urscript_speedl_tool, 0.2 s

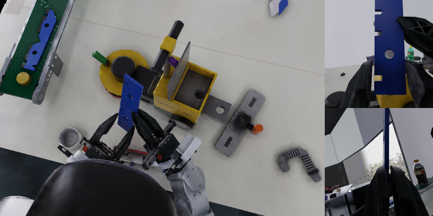R -45 522 139, -54 -54 64, 59 29 75, 5. L -76 566 132, 58 -34 74, 79 1 -61, 36. Camera 761, 0 96 28, 100 0 0

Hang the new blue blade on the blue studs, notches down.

speedl(in_tool([-0.004, 0.002, -0.001, -0.02, -0.02, 0.02]), a=5) # right
rq_move(255) # right
speedl(in_tool([0.003, 0.001, 0.001, 0.01, 0.00, 0.00]), a=5) # left
rq_move(89) # left
